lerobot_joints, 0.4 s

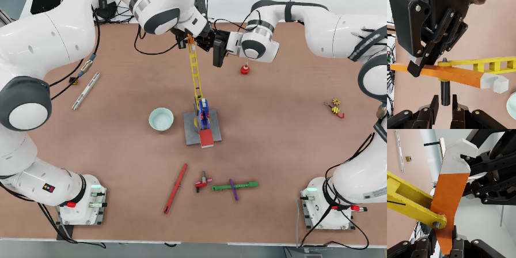R joints 0 38 46 -97 124 151 117, 605 52 326, 37 93 -7, 11 3 99, 26. L joints -24 19 -25 -90 27 114 24, 549 93 343, 31 7 -95, -93 -17 -32, 23. Camera -124 9 1060, 38 3 -93, 2 -100 -3
{"right_j1.pos": -0.2, "right_j2.pos": 37.8, "right_j3.pos": 46.2, "right_j4.pos": -97.0, "right_j5.pos": 124.4, "right_j6.pos": 151.4, "right_j7.pos": 117.1, "right_grip.pos": 29, "left_j1.pos": -23.5, "left_j2.pos": 19.2, "left_j3.pos": -25.2, "left_j4.pos": -89.6, "left_j5.pos": 26.9, "left_j6.pos": 113.8, "left_j7.pos": 23.6, "left_grip.pos": 26}

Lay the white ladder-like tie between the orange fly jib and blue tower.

{"right_j1.pos": -0.2, "right_j2.pos": 37.8, "right_j3.pos": 46.2, "right_j4.pos": -97.0, "right_j5.pos": 124.4, "right_j6.pos": 151.4, "right_j7.pos": 117.1, "right_grip.pos": 0, "left_j1.pos": -19.3, "left_j2.pos": 11.5, "left_j3.pos": -25.5, "left_j4.pos": -95.2, "left_j5.pos": 22.0, "left_j6.pos": 112.1, "left_j7.pos": 26.7, "left_grip.pos": 27}
